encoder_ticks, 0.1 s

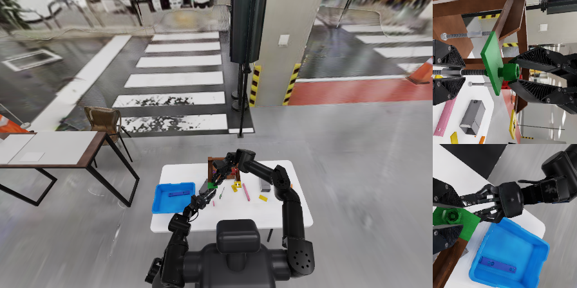R joints -94 -14 104 -60 -46 5 70, 494 78 296, -29 53 -80, 87 49 1, 23. L joints 7 25 -13 -103 18 2 -28, 485 88 203, 70 -70 -13, -71 -71 0, 13. Camera -84 47 1376, 65 1 -76, -2 -100 -3
984,1894,3226,1362,1523,2100,2843,23,2123,2337,1903,872,2254,2070,1731,13

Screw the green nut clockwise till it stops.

984,1895,3226,1364,1522,2100,2845,0,2123,2337,1903,872,2254,2070,1731,0
